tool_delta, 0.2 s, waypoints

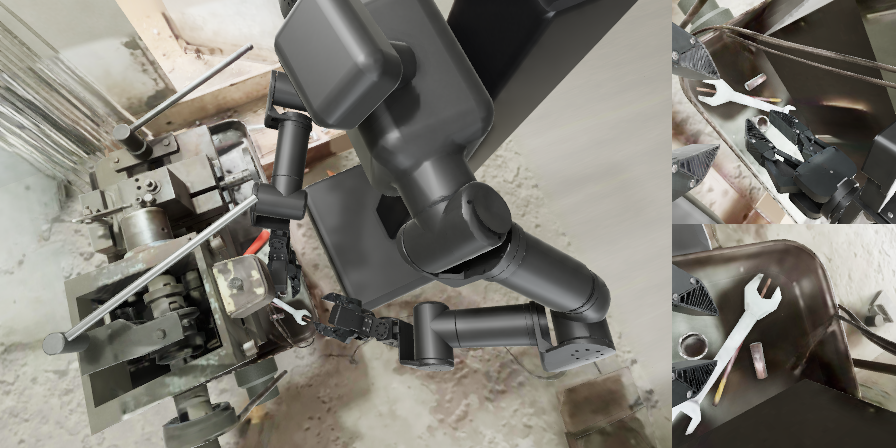R -153 1131 76, -2 83 -55, -100 -3 -1, 42. L -37 1038 22, -68 70 22, 31 0 95, 60. Camera 1164, 0 97 24, 100 0 0

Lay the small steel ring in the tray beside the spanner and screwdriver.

R505499490495504498500 L500500500500500500499
